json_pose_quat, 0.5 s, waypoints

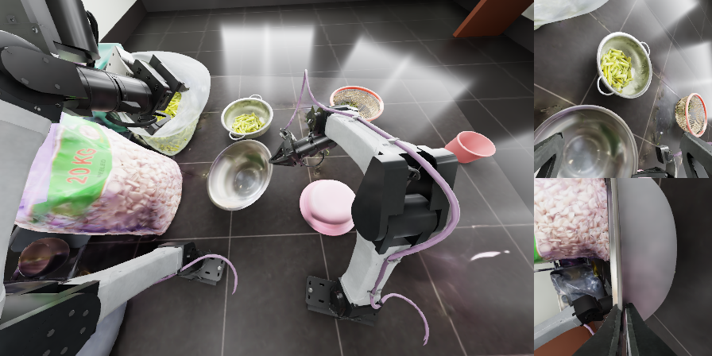R 344 35 169, -28 82 -49, 16 -47 -87, 3. L 342 273 363, 74 -2 -67, 52 -62 59, 86. Camera 68 -12 604, 43 11 -89, 20 -98 -3
{"right": {"position": [0.344, 0.035, 0.169], "rotation": [0.497, -0.852, -0.141, 0.082], "gripper": 0.003}, "left": {"position": [0.342, 0.273, 0.363], "rotation": [0.186, 0.825, 0.394, 0.359], "gripper": 0.086}}

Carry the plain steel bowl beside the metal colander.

{"right": {"position": [0.342, 0.043, 0.184], "rotation": [0.548, -0.821, -0.135, 0.091], "gripper": 0.000}}
